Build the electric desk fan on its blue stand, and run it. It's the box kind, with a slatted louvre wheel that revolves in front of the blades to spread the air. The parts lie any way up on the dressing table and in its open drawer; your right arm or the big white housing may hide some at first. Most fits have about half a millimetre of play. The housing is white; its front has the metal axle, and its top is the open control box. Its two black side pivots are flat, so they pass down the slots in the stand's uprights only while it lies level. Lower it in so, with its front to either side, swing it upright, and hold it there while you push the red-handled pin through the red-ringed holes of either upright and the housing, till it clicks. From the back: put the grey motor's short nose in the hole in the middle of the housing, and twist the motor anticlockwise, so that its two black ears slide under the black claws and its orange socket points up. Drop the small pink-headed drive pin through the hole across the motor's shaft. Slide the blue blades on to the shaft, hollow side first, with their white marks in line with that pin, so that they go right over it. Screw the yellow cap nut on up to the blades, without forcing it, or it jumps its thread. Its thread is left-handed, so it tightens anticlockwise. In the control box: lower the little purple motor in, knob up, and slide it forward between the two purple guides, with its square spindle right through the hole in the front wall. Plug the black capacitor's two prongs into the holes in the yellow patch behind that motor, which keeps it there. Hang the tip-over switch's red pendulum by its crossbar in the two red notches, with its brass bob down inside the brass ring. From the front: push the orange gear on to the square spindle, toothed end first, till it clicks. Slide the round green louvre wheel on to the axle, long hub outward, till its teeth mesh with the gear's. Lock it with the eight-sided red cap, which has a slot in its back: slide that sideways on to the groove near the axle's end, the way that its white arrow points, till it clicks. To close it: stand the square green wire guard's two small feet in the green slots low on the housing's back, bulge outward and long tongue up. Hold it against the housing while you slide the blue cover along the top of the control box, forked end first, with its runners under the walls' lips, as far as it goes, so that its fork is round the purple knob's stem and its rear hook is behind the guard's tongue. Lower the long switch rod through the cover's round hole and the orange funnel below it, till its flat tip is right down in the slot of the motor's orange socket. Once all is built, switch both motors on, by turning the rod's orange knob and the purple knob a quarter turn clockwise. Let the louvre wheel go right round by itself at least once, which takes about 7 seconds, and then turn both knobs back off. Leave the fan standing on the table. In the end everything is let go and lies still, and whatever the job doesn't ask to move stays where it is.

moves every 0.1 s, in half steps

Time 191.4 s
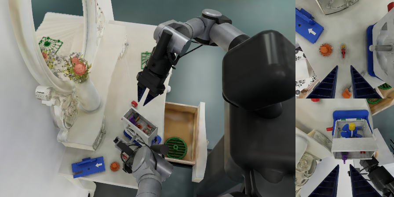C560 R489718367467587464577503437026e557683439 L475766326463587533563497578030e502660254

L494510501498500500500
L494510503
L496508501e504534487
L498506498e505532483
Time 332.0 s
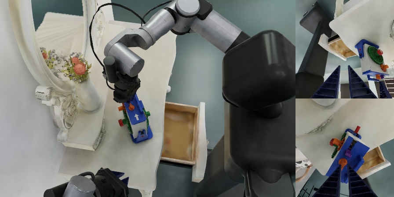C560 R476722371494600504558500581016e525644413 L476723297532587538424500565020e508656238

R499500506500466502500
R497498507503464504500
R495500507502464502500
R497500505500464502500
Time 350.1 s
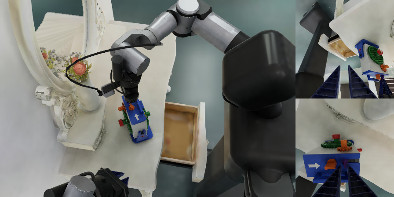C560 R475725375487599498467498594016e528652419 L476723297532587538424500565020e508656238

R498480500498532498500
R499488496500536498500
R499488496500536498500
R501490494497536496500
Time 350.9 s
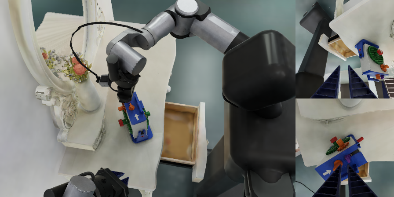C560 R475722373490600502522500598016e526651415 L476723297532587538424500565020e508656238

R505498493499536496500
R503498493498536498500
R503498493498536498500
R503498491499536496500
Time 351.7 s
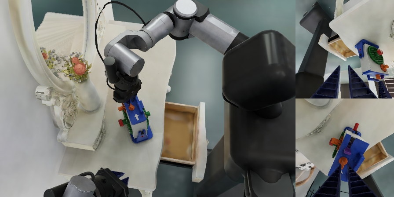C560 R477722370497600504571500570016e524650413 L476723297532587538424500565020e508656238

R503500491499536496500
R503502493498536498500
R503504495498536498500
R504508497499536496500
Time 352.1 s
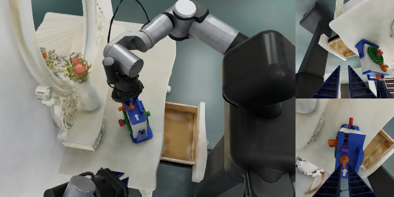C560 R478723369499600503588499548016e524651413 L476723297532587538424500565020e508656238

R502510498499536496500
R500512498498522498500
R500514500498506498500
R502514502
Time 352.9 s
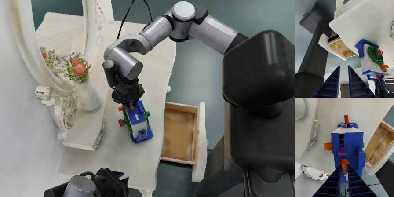C560 R478728369501600502594498535016e524653413 L476723297532587538424500565020e508656238

R500504500
hold
hold
hold
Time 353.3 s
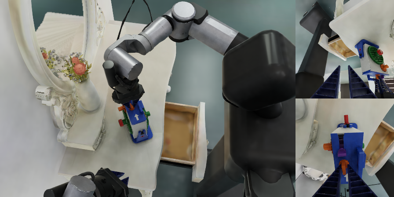C560 R478728369501600502594498535016e524653413 L476723297532587538424500565020e508656238

hold
R500500500500502500485
R500500500500500500485
R500500500500500500495
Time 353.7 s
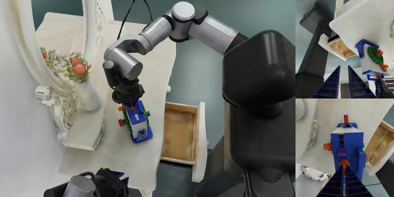C560 R478728369501600502594498534007e524653413 L476723297532587538424500565020e508656238

R500500500500500500495
R500500500500500500495
hold
hold
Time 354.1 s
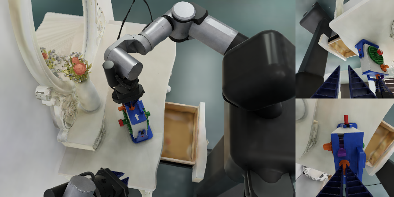C560 R478728369501600502594498534007e524653413 L476723297532587538424500565020e508656238

hold
hold
hold
R500500500500468500495
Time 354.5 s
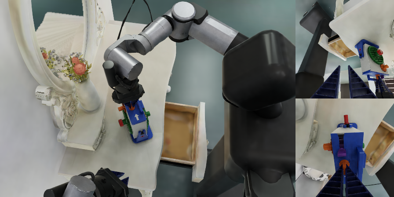C560 R478728369501600502594498534007e524653413 L476723297532587538424500565020e508656238

R500500500500438498495
R498500500500432498495
R498500500500432498495
R500500500500432498495
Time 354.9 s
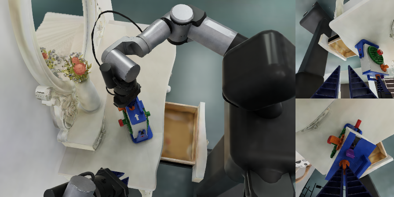C560 R478729369501600502560497580007e523654410 L476723297532587538424500565020e508656238

R500500500500432498495
R500500500500432498495
R500500500500432498495
R500500500500432498495
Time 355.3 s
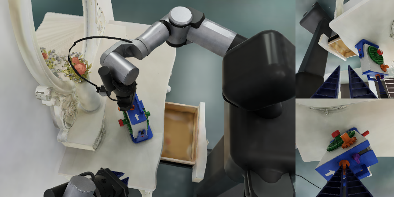C560 R478729368501600502510498599007e521654408 L476723297532587538424500565020e508656238

R500500500500432498495
R500500500500432498495
R500500500500430498495
R500500500502462500495
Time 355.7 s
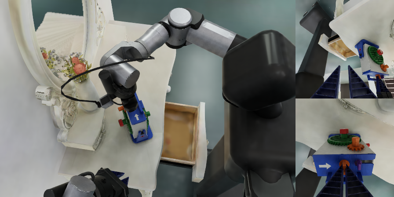C560 R478729368501600502462498593007e521655407 L476723297532587538424500565020e508656238

R502500500502494502495
hold
hold
hold
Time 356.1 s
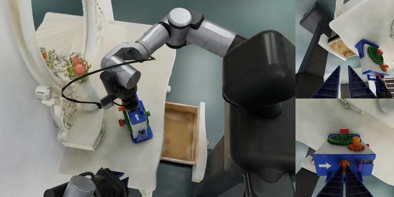C560 R478729368501600503461497592007e521654407 L476723297532587538424500565020e508656238

hold
R500500502500500500514
R500500502500500500513
R500500500500500498509
hold
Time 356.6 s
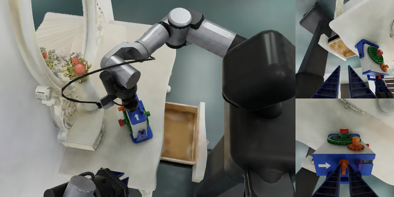C560 R478729368501600503461498592018e521654407 L476723297532587538424500565020e508656238

hold
hold
R500472500500504500500
R500446500500508500500
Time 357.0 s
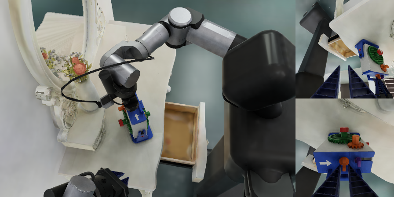C560 R479725368502600503463498593018e521653407 L476723297532587538424500565020e508656238

R512438500498506502500
R531446501
R541450502e522454525
R541450502e524448523
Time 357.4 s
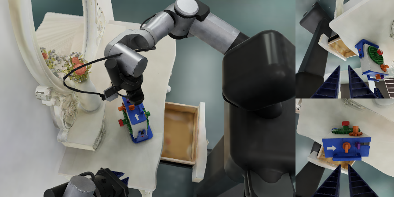C560 R485714369502600502465499594018e524646411 L476723297532587538424500565020e508656238

R521470505
R506492501
hold
hold
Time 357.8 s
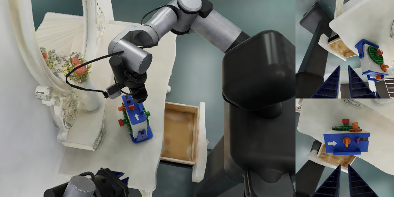C560 R487711369501600503464498593018e525643412 L476723297532587538424500565020e508656238

hold
hold
hold
hold
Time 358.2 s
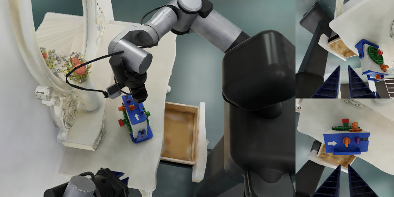C560 R487711369501600503464498593018e525643412 L476723297532587538424500565020e508656238

hold
hold
hold
hold
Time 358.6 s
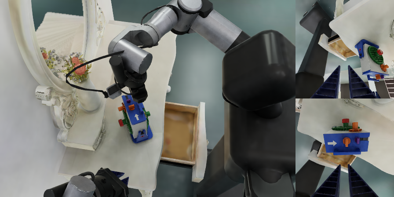C560 R487711369501600503464498593018e525643412 L476723297532587538424500565020e508656238

hold
hold
hold
hold
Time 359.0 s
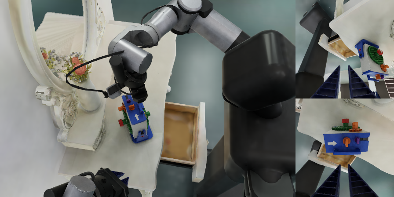C560 R487711369501600503464498593018e525643412 L476723297532587538424500565020e508656238

done
